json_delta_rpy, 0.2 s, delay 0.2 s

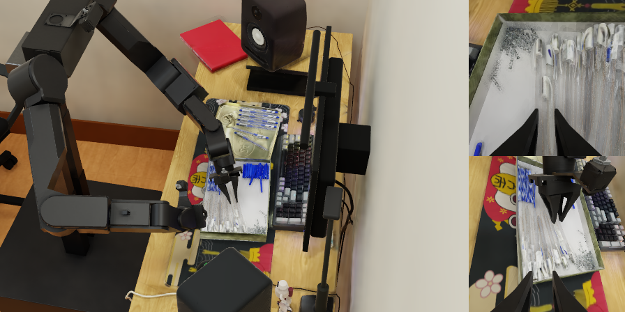R 456 -279 103, 29 71 -65, 91 0 41, 21. L 523 -146 29, 37 -55 -74, -92 -34 -21, 18. Camera 788 -1496 1726, -13 66 -74, 98 19 0

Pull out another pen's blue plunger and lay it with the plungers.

{"right": {"grip": 0.22}, "left": {"position": {"x": -0.6, "y": 4.5, "z": 11.4}, "rotation": {"roll": 0.1, "pitch": -0.1, "yaw": 0.1}}}
